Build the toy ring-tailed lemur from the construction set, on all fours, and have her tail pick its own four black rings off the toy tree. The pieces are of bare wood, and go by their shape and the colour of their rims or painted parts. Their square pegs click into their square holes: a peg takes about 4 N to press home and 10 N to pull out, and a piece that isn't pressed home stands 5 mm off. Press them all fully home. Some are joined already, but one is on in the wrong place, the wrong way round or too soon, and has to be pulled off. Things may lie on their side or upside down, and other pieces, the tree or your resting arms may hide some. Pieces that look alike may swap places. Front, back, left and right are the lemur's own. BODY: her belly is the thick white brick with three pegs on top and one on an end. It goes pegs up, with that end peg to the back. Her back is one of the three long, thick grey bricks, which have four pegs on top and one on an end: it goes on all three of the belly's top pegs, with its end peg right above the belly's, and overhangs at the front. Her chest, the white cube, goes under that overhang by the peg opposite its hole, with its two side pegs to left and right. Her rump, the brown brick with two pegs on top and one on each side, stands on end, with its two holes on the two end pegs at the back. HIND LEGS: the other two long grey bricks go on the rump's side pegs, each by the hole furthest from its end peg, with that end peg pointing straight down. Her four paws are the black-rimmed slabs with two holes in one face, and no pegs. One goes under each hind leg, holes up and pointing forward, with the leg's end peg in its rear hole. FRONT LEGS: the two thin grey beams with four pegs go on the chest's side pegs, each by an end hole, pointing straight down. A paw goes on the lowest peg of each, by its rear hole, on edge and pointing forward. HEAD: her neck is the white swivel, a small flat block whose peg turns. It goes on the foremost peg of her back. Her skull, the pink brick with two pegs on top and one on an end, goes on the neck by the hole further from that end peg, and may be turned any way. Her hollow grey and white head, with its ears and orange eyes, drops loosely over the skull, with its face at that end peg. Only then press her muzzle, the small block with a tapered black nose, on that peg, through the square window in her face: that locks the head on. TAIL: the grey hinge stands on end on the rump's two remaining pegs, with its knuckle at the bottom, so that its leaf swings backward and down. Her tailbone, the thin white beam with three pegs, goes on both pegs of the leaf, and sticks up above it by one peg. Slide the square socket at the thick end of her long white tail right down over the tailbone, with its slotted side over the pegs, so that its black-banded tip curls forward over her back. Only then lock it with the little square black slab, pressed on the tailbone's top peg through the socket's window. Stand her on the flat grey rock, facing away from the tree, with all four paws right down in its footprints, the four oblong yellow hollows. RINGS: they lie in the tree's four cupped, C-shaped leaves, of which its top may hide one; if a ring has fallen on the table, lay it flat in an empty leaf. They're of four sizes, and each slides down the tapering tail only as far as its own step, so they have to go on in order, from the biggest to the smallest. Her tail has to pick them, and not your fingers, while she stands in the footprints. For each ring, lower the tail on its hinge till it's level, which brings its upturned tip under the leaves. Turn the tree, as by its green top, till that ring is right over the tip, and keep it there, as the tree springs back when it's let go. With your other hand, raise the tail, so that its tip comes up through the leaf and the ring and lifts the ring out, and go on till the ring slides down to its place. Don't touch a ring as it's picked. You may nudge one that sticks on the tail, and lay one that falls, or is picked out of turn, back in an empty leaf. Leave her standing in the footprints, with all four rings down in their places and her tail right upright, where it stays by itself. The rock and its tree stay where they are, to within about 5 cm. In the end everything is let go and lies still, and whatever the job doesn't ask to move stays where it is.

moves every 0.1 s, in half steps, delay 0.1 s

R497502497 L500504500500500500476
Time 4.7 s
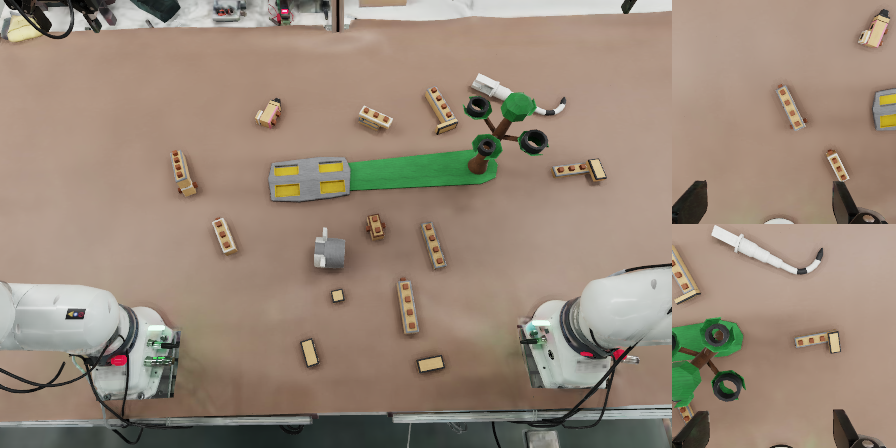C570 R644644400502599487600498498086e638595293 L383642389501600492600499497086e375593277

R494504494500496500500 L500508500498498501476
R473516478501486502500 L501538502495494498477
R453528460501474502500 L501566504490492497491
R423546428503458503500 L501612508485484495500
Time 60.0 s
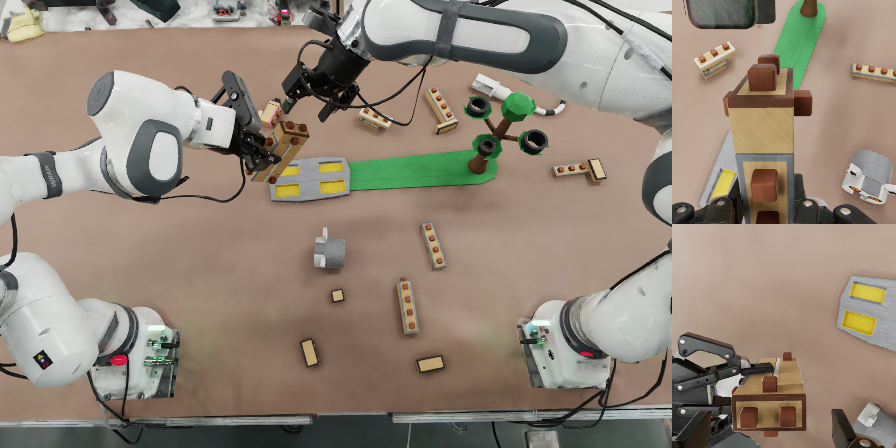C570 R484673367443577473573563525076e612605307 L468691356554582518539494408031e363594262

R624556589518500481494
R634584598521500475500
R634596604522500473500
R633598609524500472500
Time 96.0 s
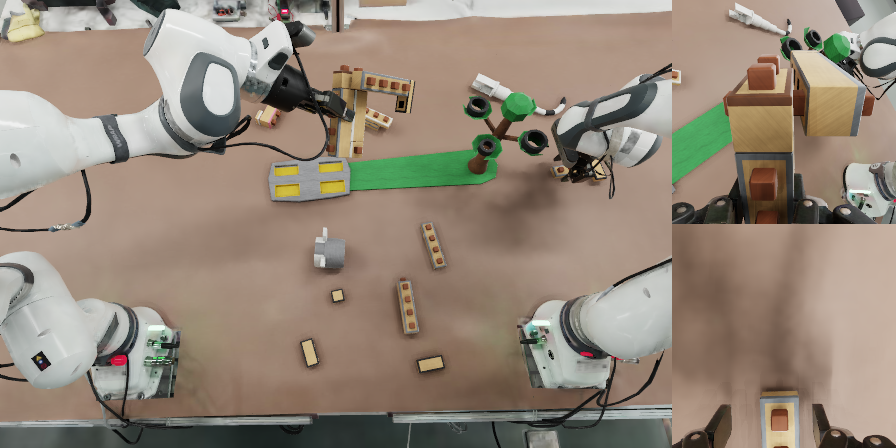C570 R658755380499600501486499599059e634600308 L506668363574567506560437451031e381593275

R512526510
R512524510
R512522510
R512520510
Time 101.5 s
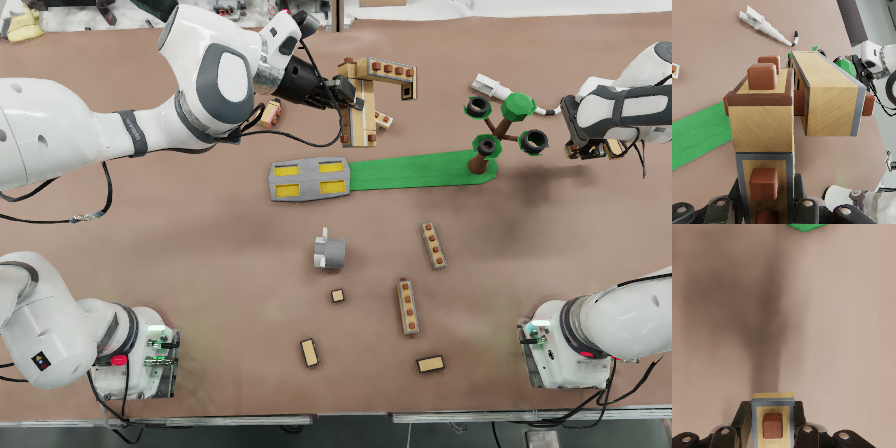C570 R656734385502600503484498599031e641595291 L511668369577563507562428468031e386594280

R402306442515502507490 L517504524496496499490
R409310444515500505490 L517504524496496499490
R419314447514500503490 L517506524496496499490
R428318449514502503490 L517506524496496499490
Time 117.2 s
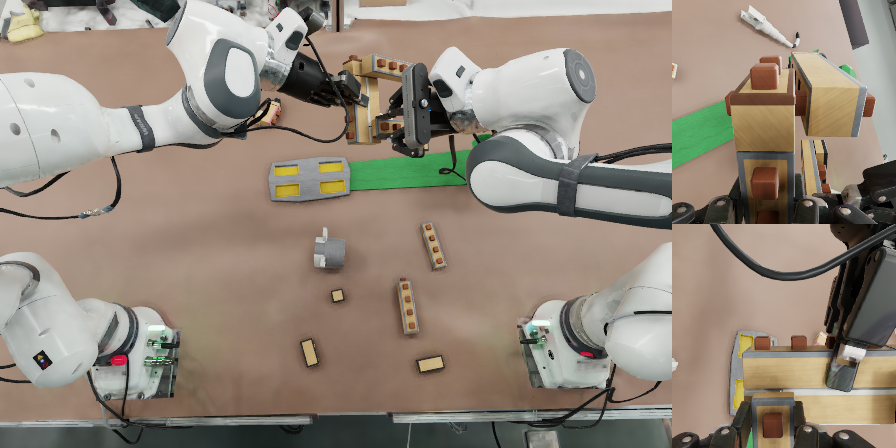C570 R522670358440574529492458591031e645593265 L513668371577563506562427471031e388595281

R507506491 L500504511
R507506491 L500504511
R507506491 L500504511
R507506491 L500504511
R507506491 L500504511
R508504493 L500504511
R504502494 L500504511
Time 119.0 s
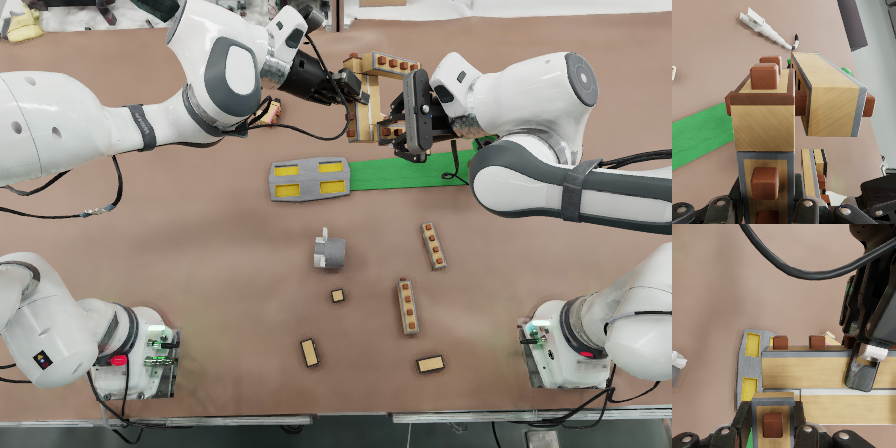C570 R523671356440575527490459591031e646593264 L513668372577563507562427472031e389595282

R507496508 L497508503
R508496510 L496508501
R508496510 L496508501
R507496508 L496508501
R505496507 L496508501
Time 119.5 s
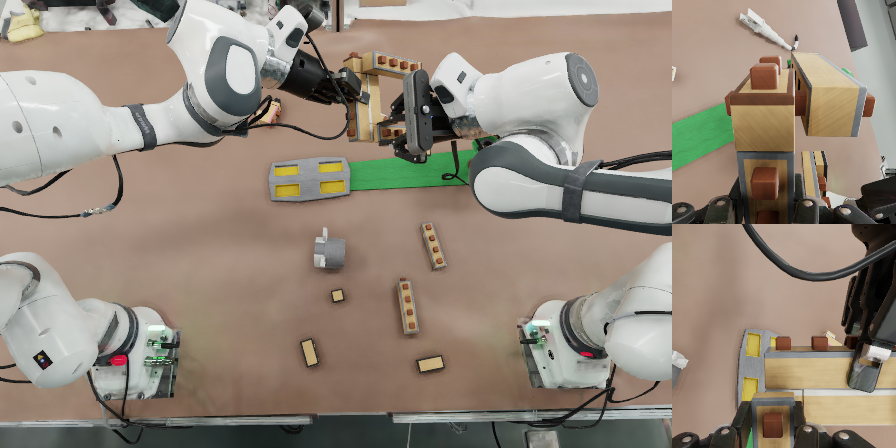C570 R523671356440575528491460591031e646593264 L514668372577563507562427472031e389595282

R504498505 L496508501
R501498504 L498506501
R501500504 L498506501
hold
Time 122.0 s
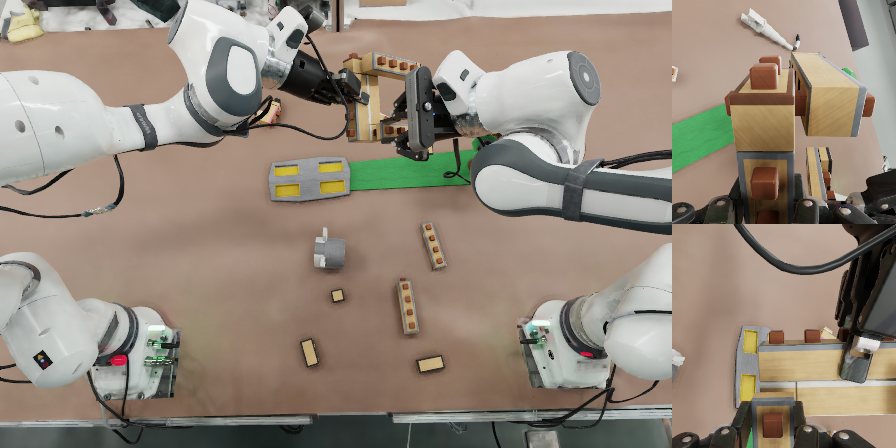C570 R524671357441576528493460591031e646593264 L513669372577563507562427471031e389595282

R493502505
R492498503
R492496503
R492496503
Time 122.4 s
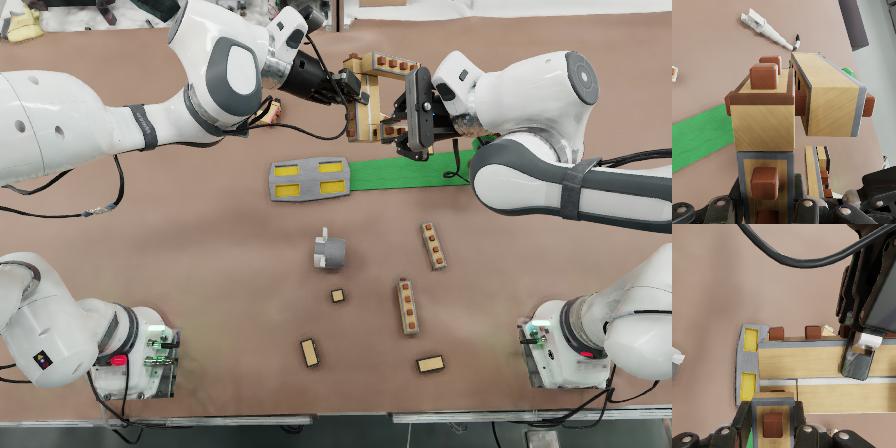C570 R524672357441576528493460591031e646593264 L513669372577563507562427471031e389595282

R491498503
R489498504
R489500504
R487502505
R487502505
R486502503
R484500504
R484500504
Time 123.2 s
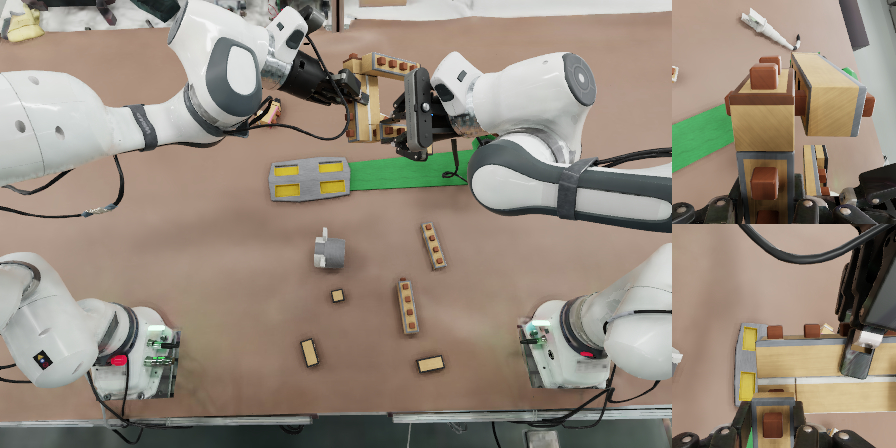C570 R524673358442576529493460591031e645593264 L513669372577563507562427471031e389595282

R484500502
R482500502
R482502502
R482502502 L501496497
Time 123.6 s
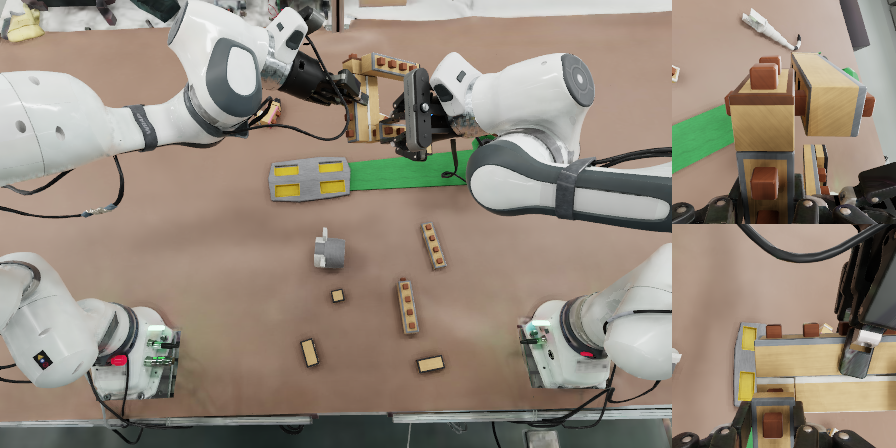C570 R524673358442576529493460591031e645593265 L513669372577563507562427471031e389595282

R482502502 L501496497
R482500502 L501496497
R482500502 L501494497
R482500502 L501494497
R482500502 L501494497
R482500502 L501494497
R484500502 L503494497
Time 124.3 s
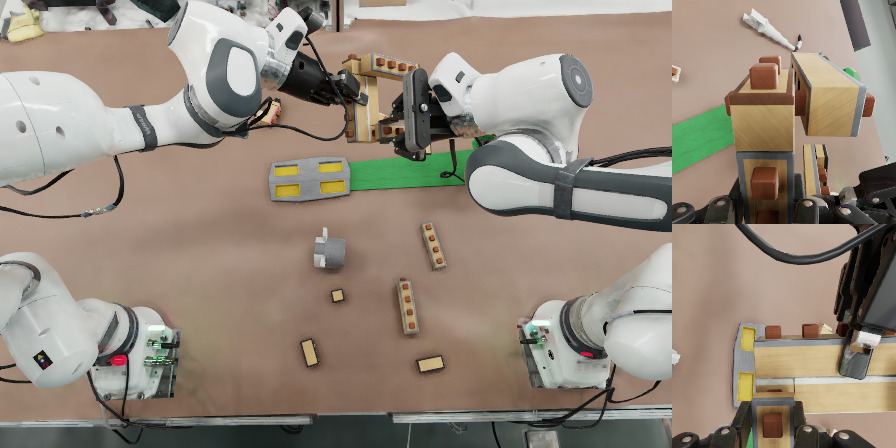C570 R523673358442576529493459591031e645593265 L513670372577564507563428471031e389595282

R487502500 L503492497
R493502498 L505492496
R495502498 L507490495
L507490495
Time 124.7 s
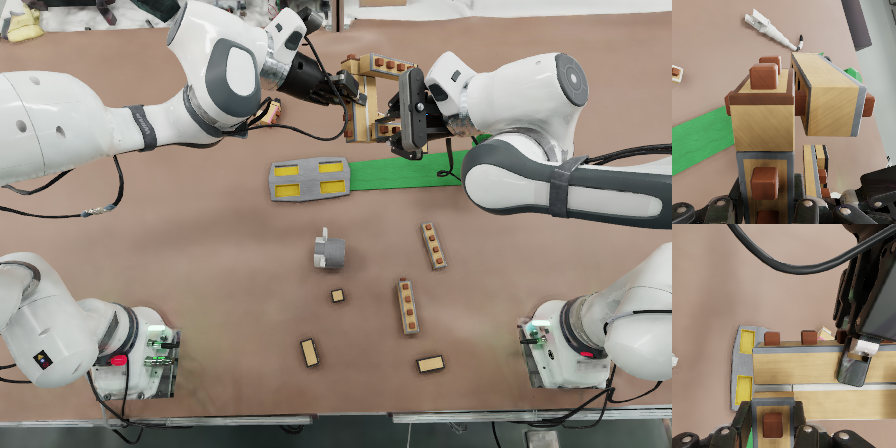C570 R522673359441575529492459591031e644592266 L512670373577564508563428471031e389595282

L507490495
R498504494 L508488497
R497506491 L508488497
R497506491 L508488497
R499506492 L508488497
R499506492 L508488497
R500506494 L508488497
R500504494 L508488497
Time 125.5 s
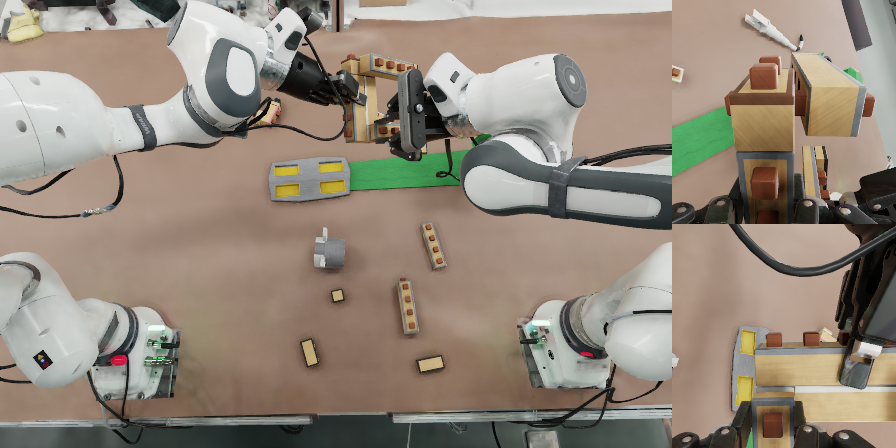C570 R521674358441576529492459591031e643592266 L512670373577564507563428471031e389595282

R502502493 L504492499
R502502493 L502494499
R502502493 L502494499
R497508499500502500490 L506490498
R493514505502502499490 L509486497497500497490
R493518505 L512480493496500495490
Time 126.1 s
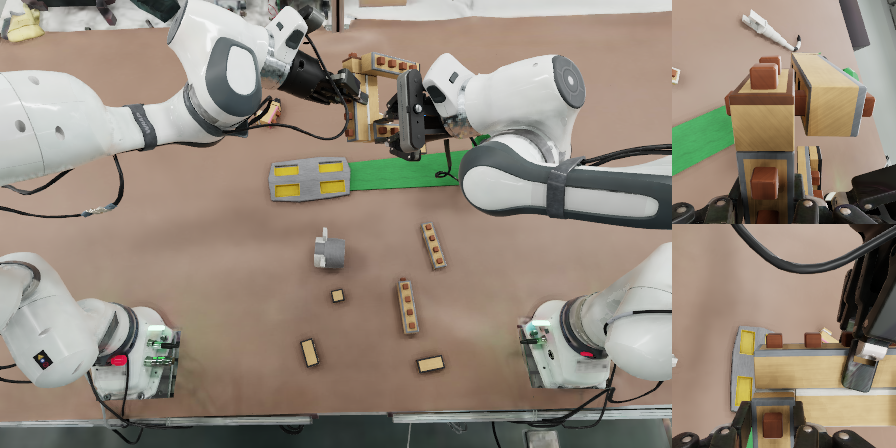C570 R521674359441575529492459591031e643592267 L513669373577563507562428471031e389595282

R492522503 L517478489495500493490
R494524500499500496490 L522474485495500491490
R495528498496500495490 L529468481493500492490
R493532498496500495490 L532462478492500490490
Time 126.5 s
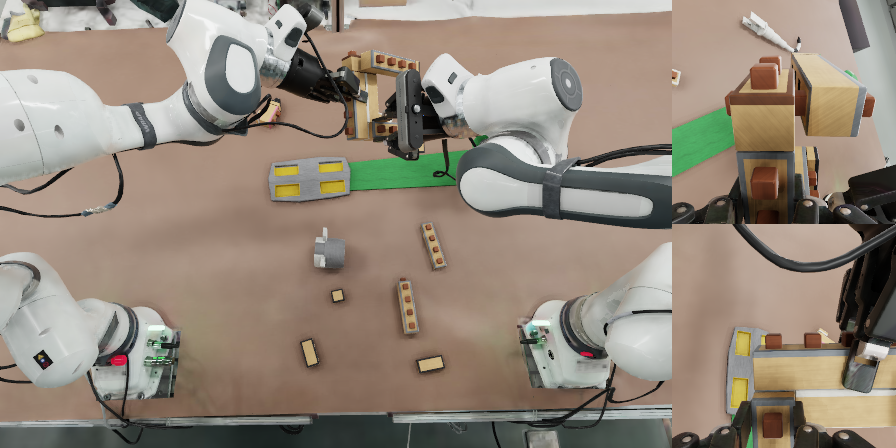C570 R521674360441575531493457590031e642592267 L513668373577563508562428471031e389595282

R493536498495500493490 L537456474491500488490
R493536498495500493490 L537456474491500488490
R493536498495500493490 L537456474491500488490
R493536498495500493490 L537456474491500488490
R493536498495500493490 L537456474491500488490
R495530498496500495490 L530464478492500490490
R497524497 L525472482495500491490
R497522497 L520478484495500493490
R499518496497500497490 L517484488496500495490
R499518496 L517484488496500495490
R501514496 L513488489
R502508495 L510494492499500498490
R506504494 L506498494
R508500493499500498490 L503502497500502500490
R508498493 L503504497
R508498493 L503504497
R508498493 L503502497
R508498493 L503504497
R508498493 L503504497
R508498493 L503504497
R508498493 L503504497
R508500493 L503504497
R508498493 L503502497
R509498495
R507498495
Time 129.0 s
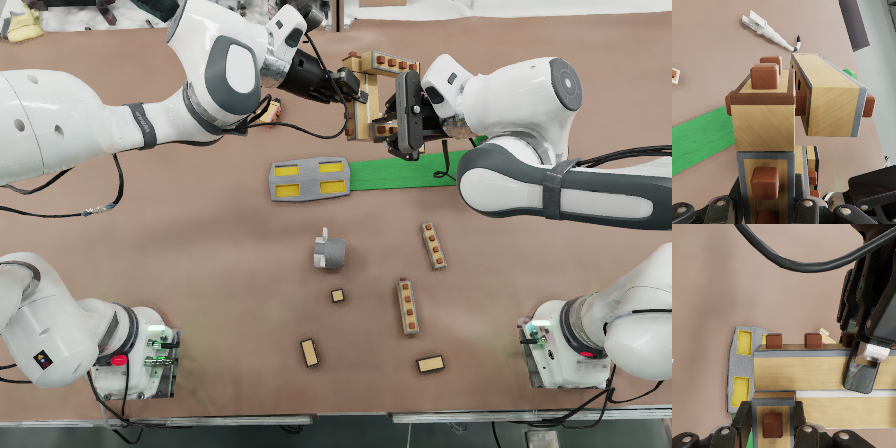C570 R521674359441575530492458590031e642592267 L513669373577563507562428471031e389595282

R508498497
R508498497
R508498497500502500528
R508498497500502500528
R508498497500502500528
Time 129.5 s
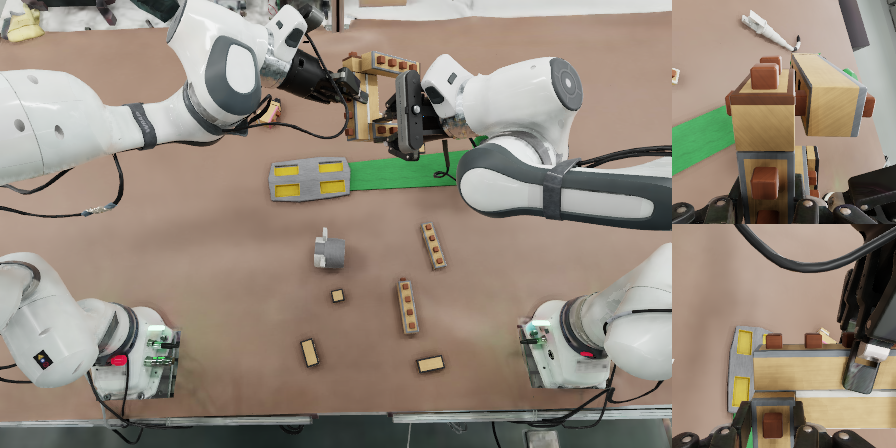C570 R521674359441575530492458590035e642592267 L513668373577563507562428471031e389595282

R508498497498502501520 L499504503
R509498501498502501507 L493506509
R509498501 L491508510
R509498501 L491508510
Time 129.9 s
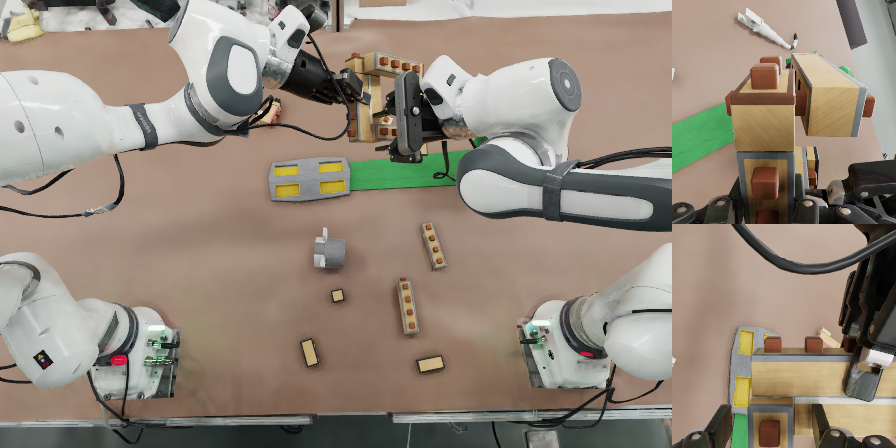C570 R521674359441575530492458590059e642592267 L514668372577563507562427470031e389595282

R509496501 L493508509
R509496501 L492508507
R509496501 L492508507
R509496501 L492508507
R509496501 L492508507
R509496501 L492508507
R506498500 L494508506
R506498498 L496508506
R504500499 L497506503
R503502497 L498506501
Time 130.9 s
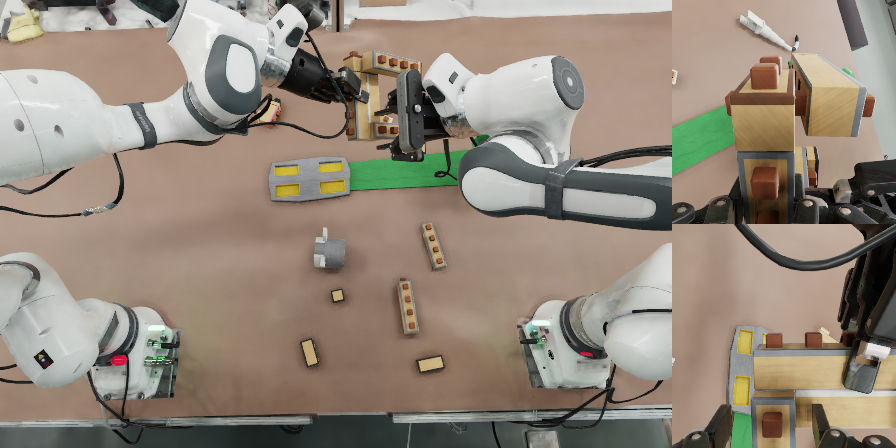C570 R521674359441575530492458590059e643592266 L513668373577563507562428470031e389595282

R503502497 L498506501
R503502497 L498506501
R503502497 L498506501
R503502497 L498506501
R503502497 L498506501
R503502497 L498504501
R501502497
hold
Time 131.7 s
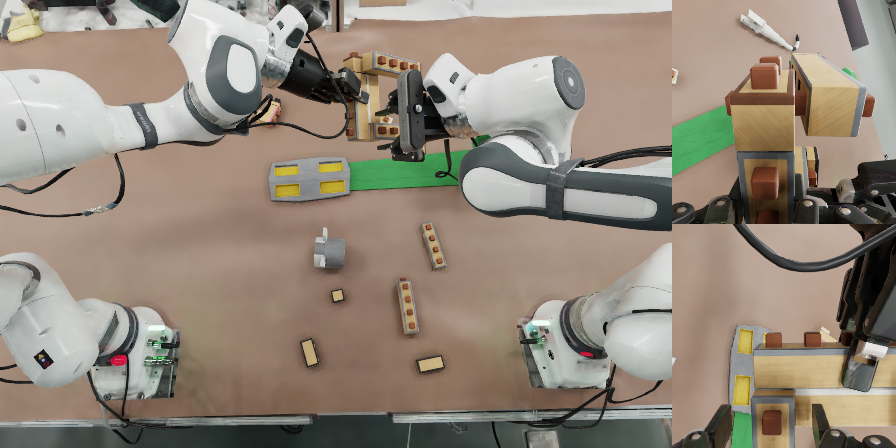C570 R522674359441575530493458591059e643592266 L513669373577563507562428470031e389596283

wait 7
R499498498
R501496497
R510484492
R520472486
R536452483
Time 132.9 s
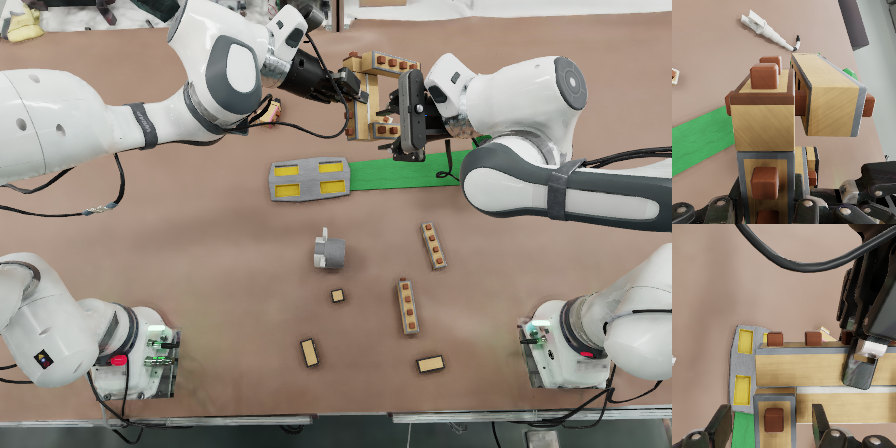C570 R522673359441575530493458591059e644593265 L513669373577563507562428470031e389596283

R548436480501500497500
R550420503502504495500
R546412528504506492500
R526406571504508488500
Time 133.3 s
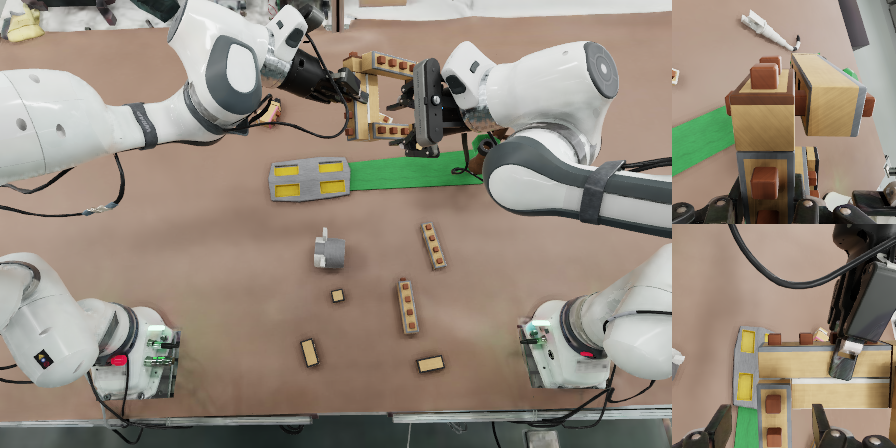C570 R527664357442575530493458591059e650594260 L513669373577563507562428470031e389596283

R502400606505510483500
R480414626502510482500
R465432636502510482500
R452470620499508485500
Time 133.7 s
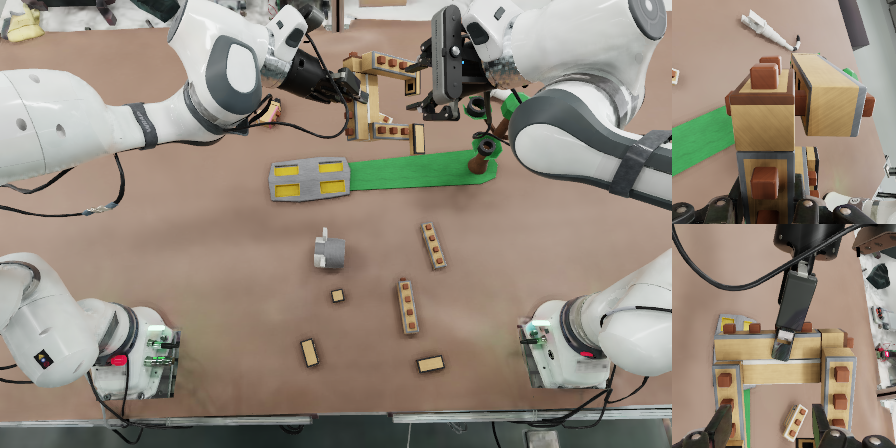C570 R533648367448578535495456590059e649594258 L513669373577563507562428470031e389596283

R448498602498506488500
R451514571497502492500
R462514548
R473508531
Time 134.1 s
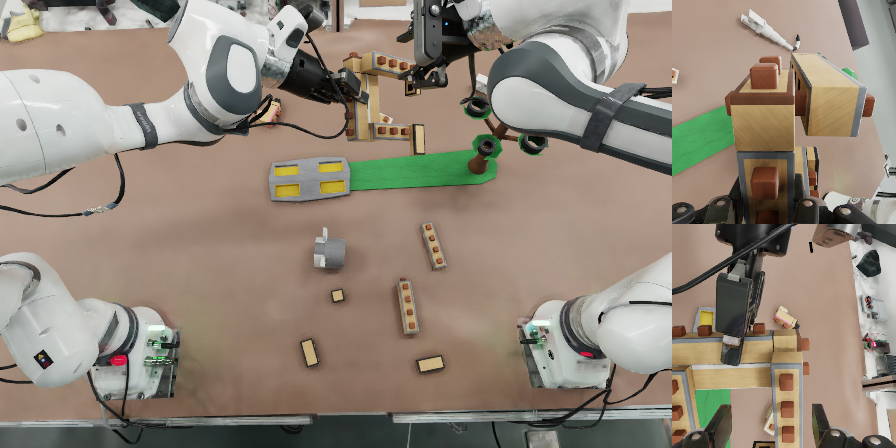C570 R529646379453580536495457590059e641592266 L513669373577563507562428470031e389596283

R480502522
R483500519
R485500518
R485504518
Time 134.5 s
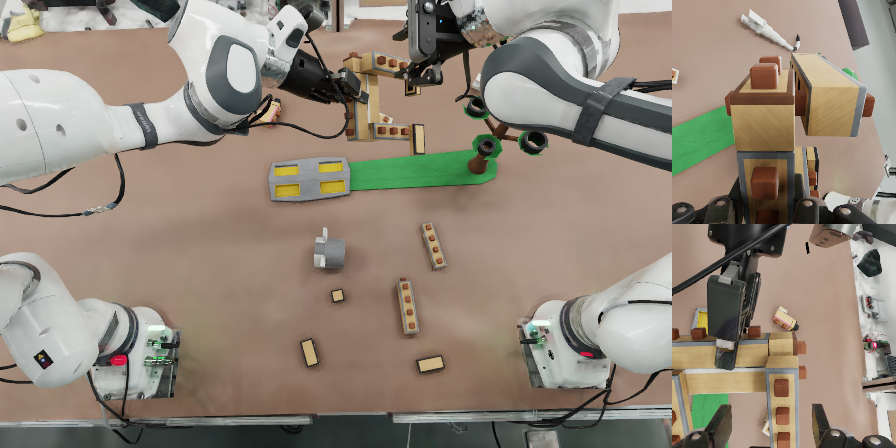C570 R528646380453580536495457590059e639592268 L513669373577563507562428470031e389596283

R488506515
R490506512
R493504509
R493502509
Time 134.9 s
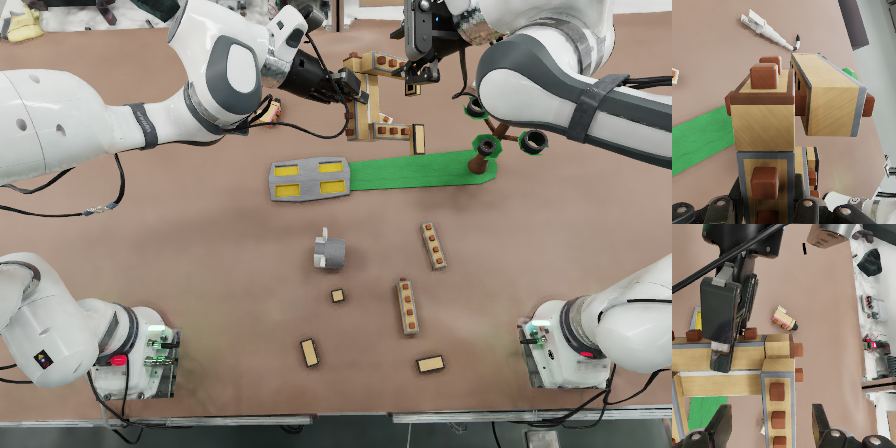C570 R527647381453581536495457590059e638592269 L513669373577563507562428470031e389596283

R495502508
R495502508
R495504508
R495504508
R494504506
R494504506
R483524517499500496500
R475540524498500494500
R468550529495500493500
R465550532496500495500
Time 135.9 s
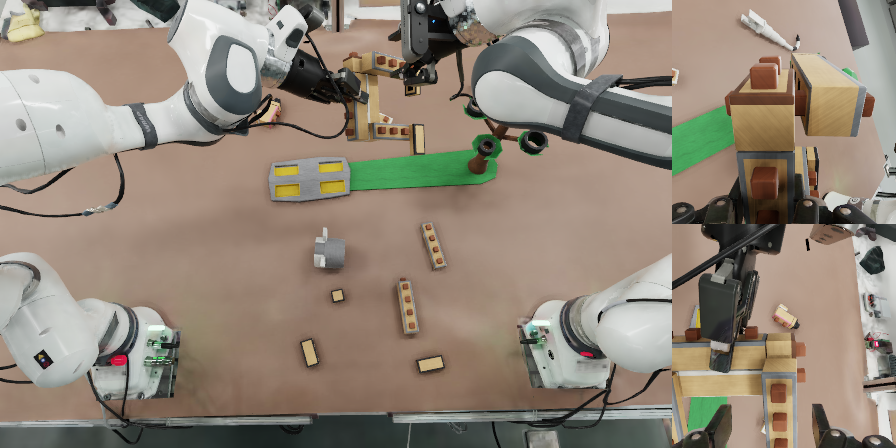C570 R526649381454582535494458590059e636592270 L513669373577563507562428470031e389595283

R470534530
R474526527
R477520523
R478518521
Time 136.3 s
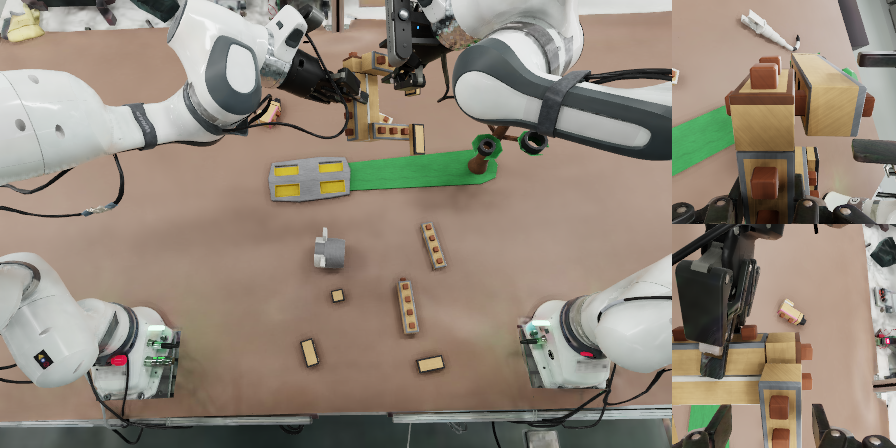C570 R523655384456584533493460591059e633592275 L513669373577563507562428470031e389595282

R480518520
R481514518
R482514519
R482514519
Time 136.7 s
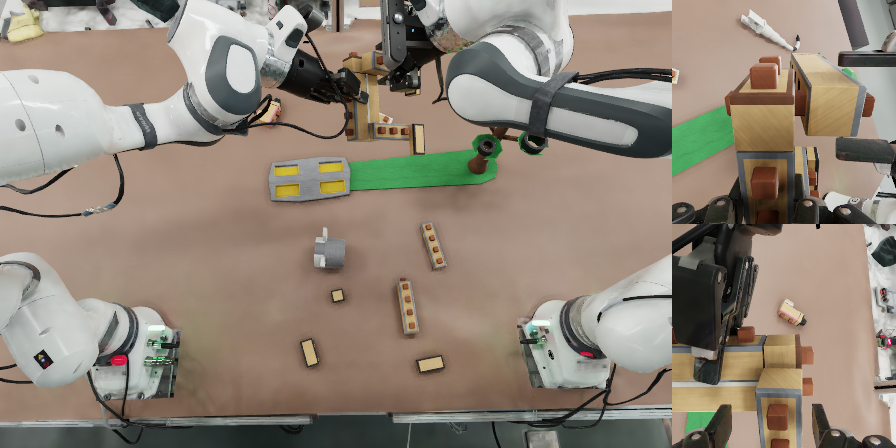C570 R521658385456584533493460591059e631593276 L513669373577563507562428470031e389595282

R483512519
R483510517
R485508516
R486506514
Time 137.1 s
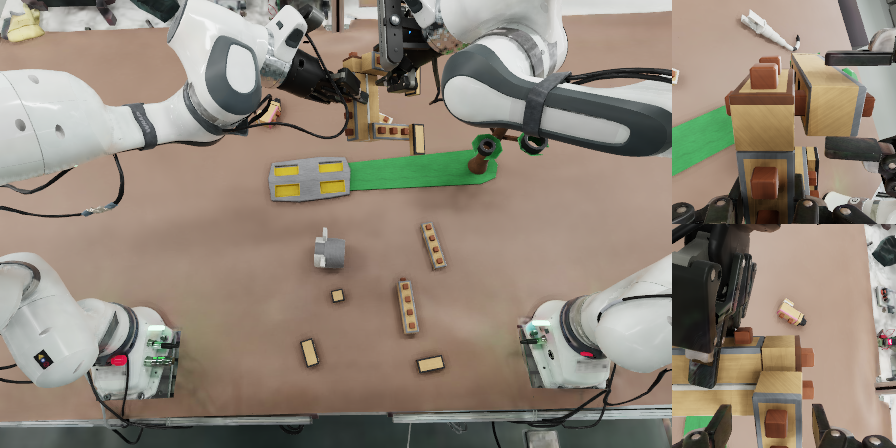C570 R521659386456584533493460591059e630593277 L513669373577563507562428470031e389595282

R488504513
R488502513
R490502512
R490502512
R490504512
R490504512
R490504512
R490504512
R490504512
R491504512
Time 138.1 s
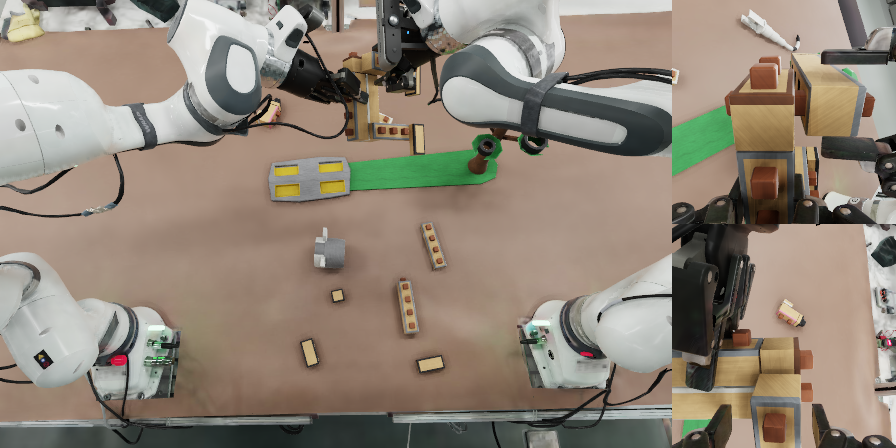C570 R520659386456583533493460591059e630593278 L513669373577563507562428470031e389595282

R493502509
R496500506
R497498503
hold
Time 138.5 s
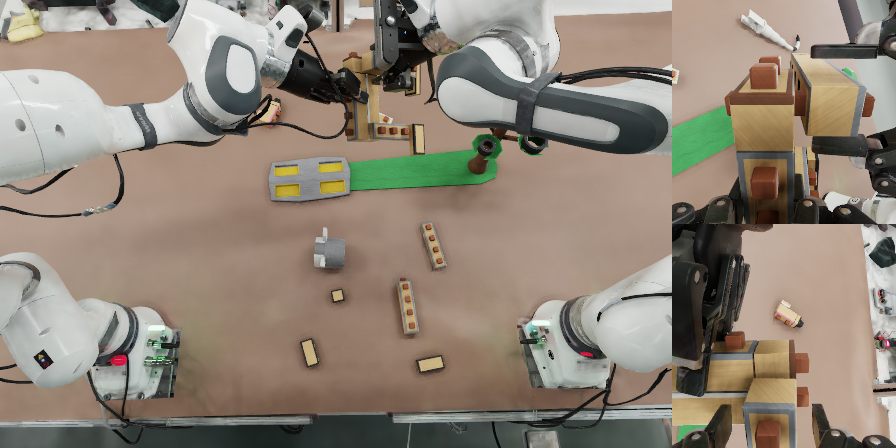C570 R519660387456583534493459591059e629593279 L513669373577563507562428470031e389595282

hold
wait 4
R500500500500500500460
R500500500500500500460
R500500500500500500460
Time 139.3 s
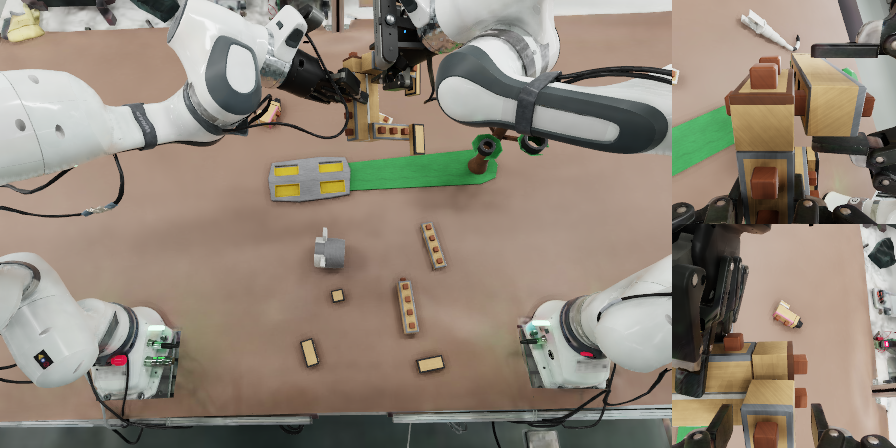C570 R519660388456583534493459591049e629593279 L513669373577563507562428470031e389595282

R500500500500500500460
R502500499500500500469
R502500499500500500469
R502500499500500500469
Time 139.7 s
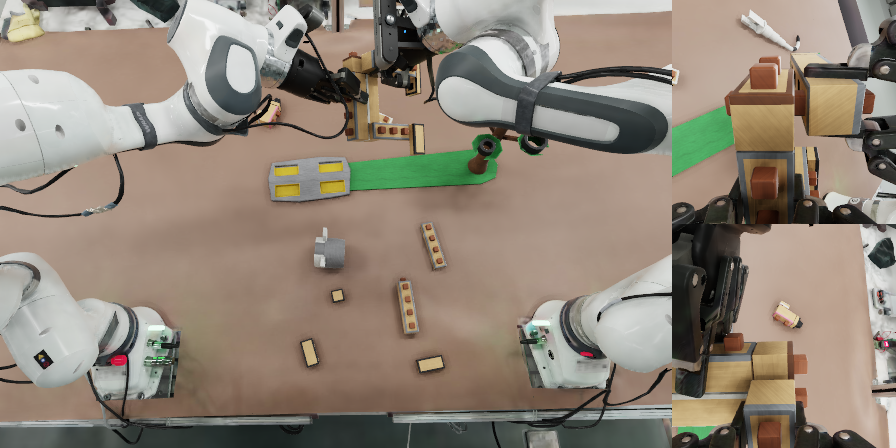C570 R519660388456583534493459591031e629593279 L513669373577563507562428470031e389595282

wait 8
R500500500498504490490
R501500502499506479490
R499500503497506480490
R497500503495502487490
R498502505495500493490
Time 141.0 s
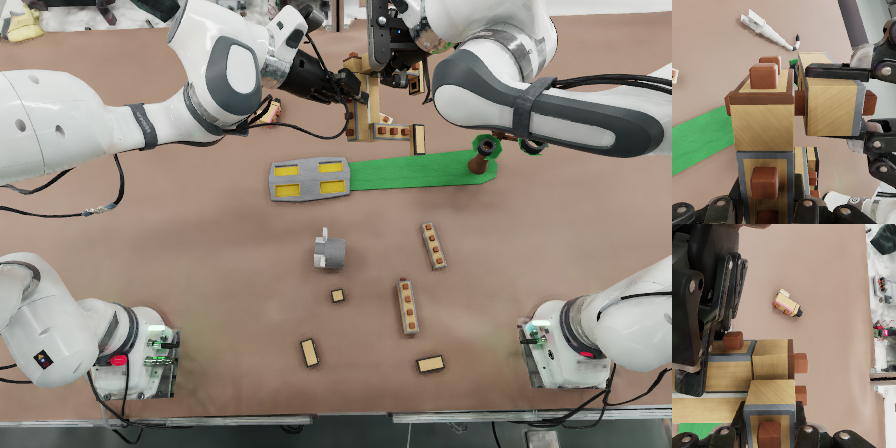C570 R519660387463586536493459591031e628593280 L513669373577563507562428470031e389595282

R498502505
hold
hold
hold
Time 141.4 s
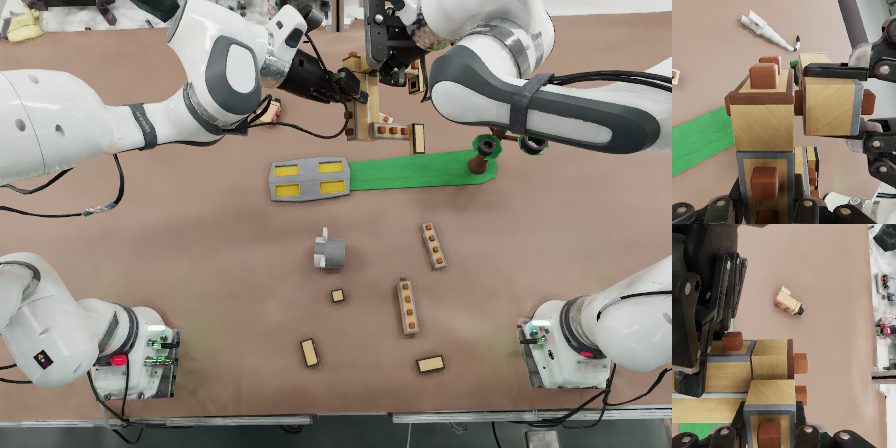C570 R519660388463586535493460591031e627593281 L513669373577563507562428470031e389595282

R494510502 L506492498
R489516504 L511484496501502497490
R485520505 L514478493502504495490
R484524504 L520472491502506495490
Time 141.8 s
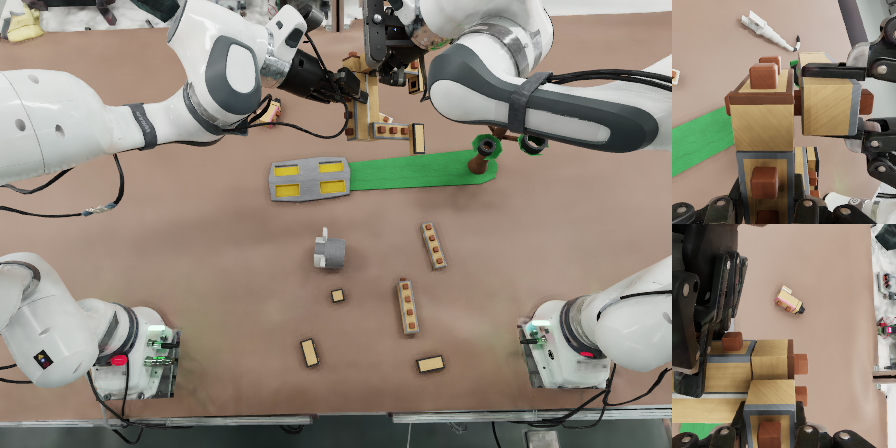C570 R519660388464587535492460591031e627593281 L513669373577563507562428470031e389595282

R482526504496500501490 L525464487504506494490
R484526504 L529458485504508492490
R482530502 L534452481505510492490
R479534501 L539444477507510489490
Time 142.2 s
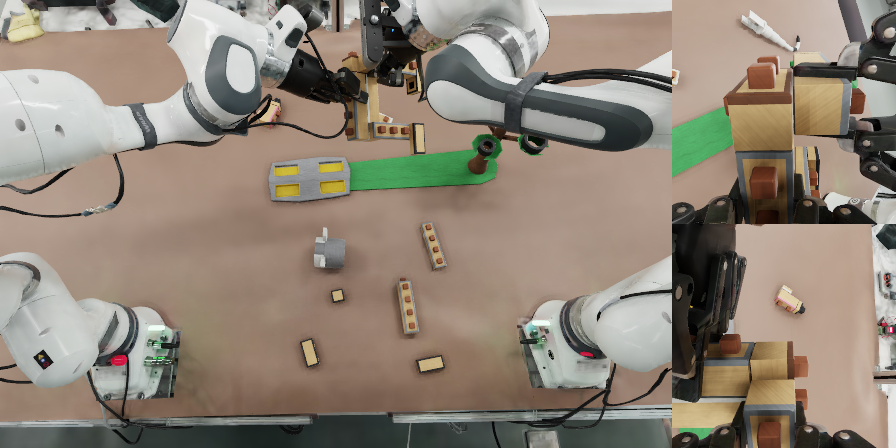C570 R518661388465587535492460591031e626594282 L513669373577563507562428470031e389595282

R479534501 L539444477507510489490
R479534501 L539444477507510489490
R479534501 L539444477507510491490
R479534501 L539444477507510491490
R484526502 L530456483505508492490
R487522500 L525464487504506494490
R490516502 L520472491502506495490
R492514501 L516476492503504497490
R492514501 L516476492503504497490
R496508499 L513482495
R499504498498500501490 L509486497501502497490
R501500497 L506490500
R506496498 L503496501500500500490
R508492497 L501498502
R508492497
R508492497
R508494497
R507494495
R507494495
R505494496
R505494496
R505494496
R505496496
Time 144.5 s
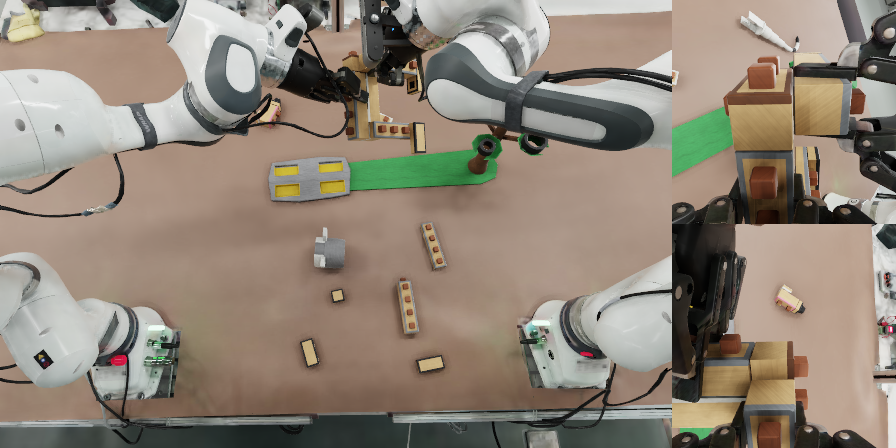C570 R518660388465587534492460591031e626594282 L513668373577563507562427470031e389595282

R505496496
R505496496
R505496496
R505496496
R505496496
R505496496
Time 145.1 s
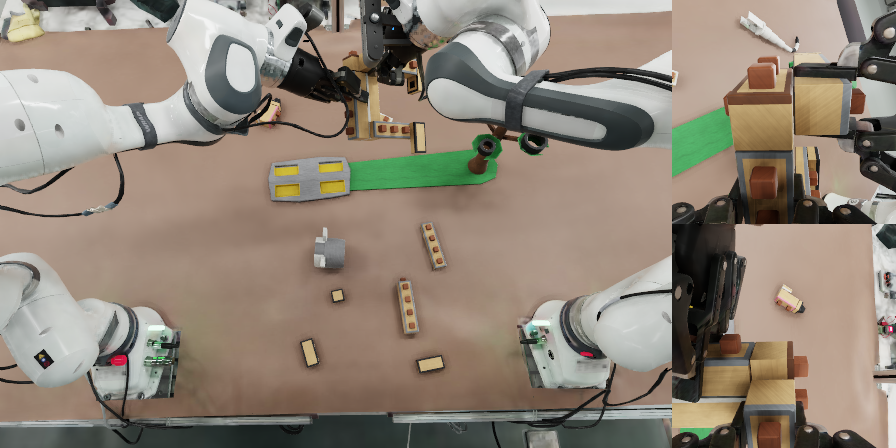C570 R518660388465587534492461592031e626594282 L513668373577563507562427470031e389595282

R505496496
R505496496
R505496496
R503498497
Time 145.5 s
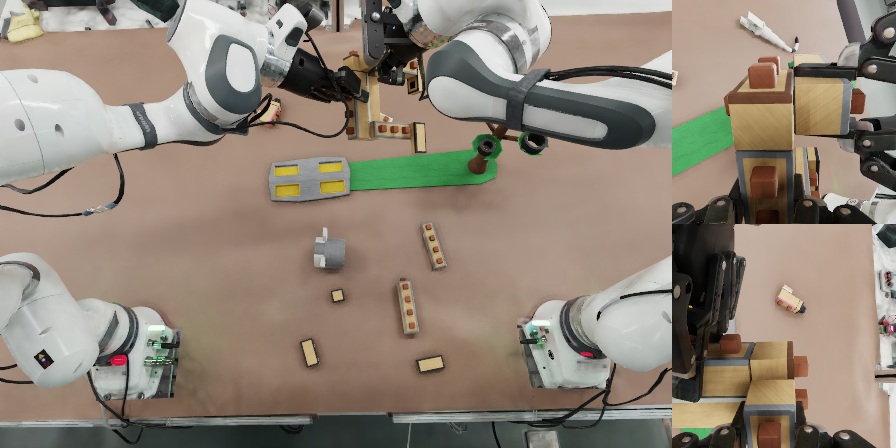C570 R518660388465587534493461592031e626594282 L513668373577563507562427470031e389595282

R503498497 L499504503
L496504501
L496506501
L496506501
L496506501
L496506501
R501500497503500501528 L496506501
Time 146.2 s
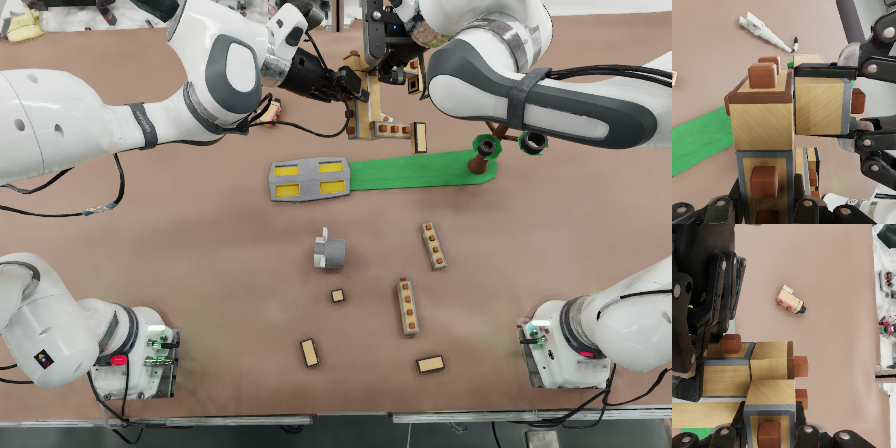C570 R519660388464587534492461592031e627593282 L513668373578563507562427470031e389595282

R501500497503500501528 L496506501
R501500497503500501528 L496506501
R501502497502500499519 L498504501
R498510494502498499507
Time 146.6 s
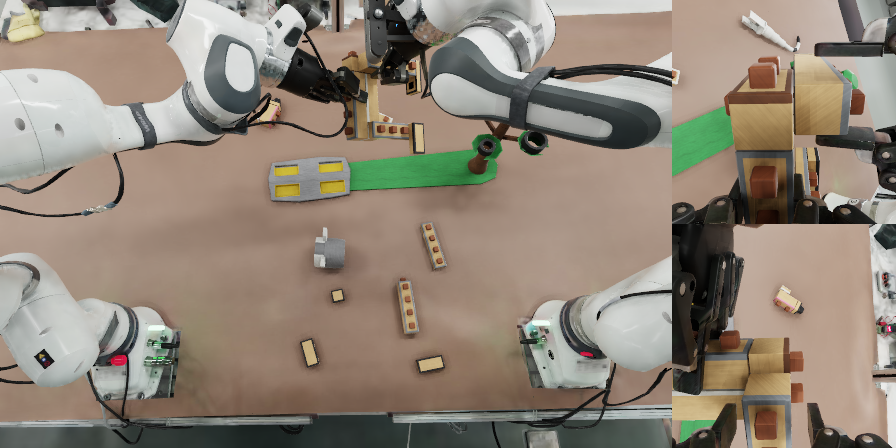C570 R519658388464587534493461592056e627593281 L512669373577563507562427471031e389595282

R496514495 L506494500
R495514498 L506494500
R495514498 L508494499
R493512498 L508494499
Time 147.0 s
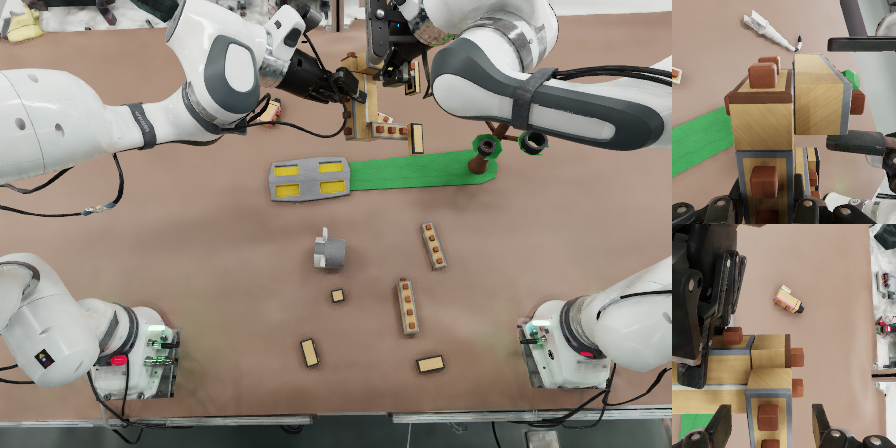C570 R520658388464587534492460592059e627593280 L512669373577563507562427471031e389595283

R493512498 L506494500
R493512498 L506494500
R493512498 L508494499
R493512498 L508494499
R493510498 L506494500
R491506499 L508494499
R491504499 L508494499
R492502501 L508494499
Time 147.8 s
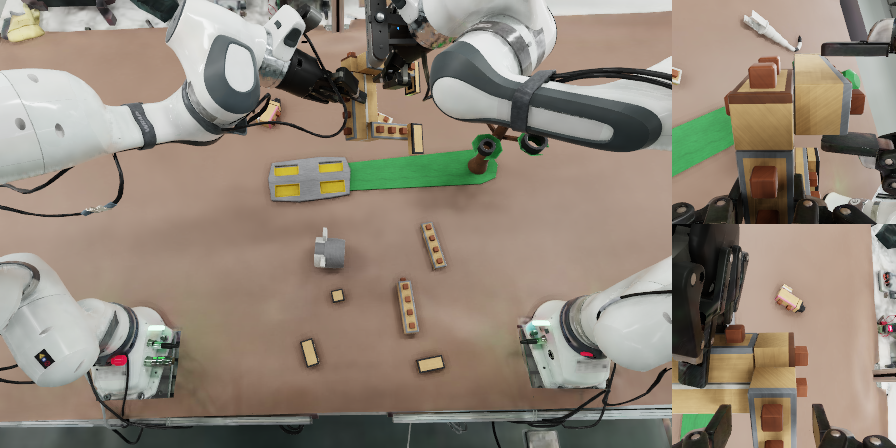C570 R520660388464587534492461592059e627593280 L512669373577563507562427471031e389595283

R494500500 L506494500
R494500500 L508494499
R494500500 L508494499
R494500500 L506494500
R494500500 L508494499
R494500500 L508494499
R494502502 L508494499
R497502503 L508494499
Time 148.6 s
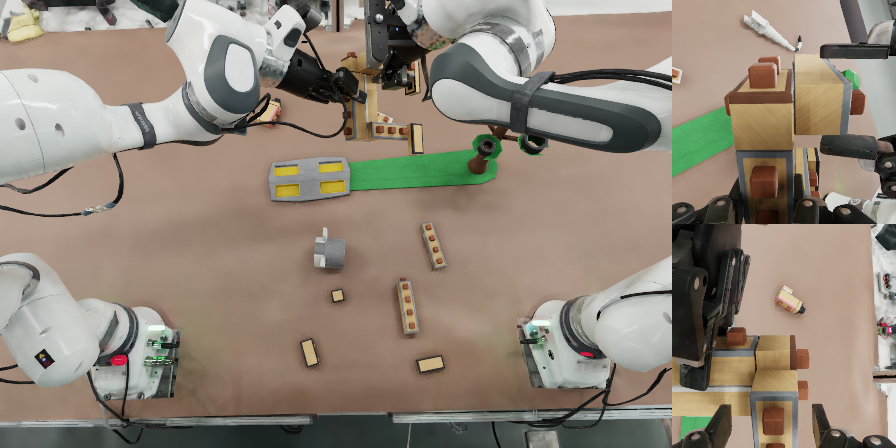C570 R519659387464587534492460591059e627593280 L512669373577563507562427471031e389595283

R497502503 L508494499
R499502504 L508494499
R499502504 L506494500
R499502504 L506494500
R499502504 L504494501
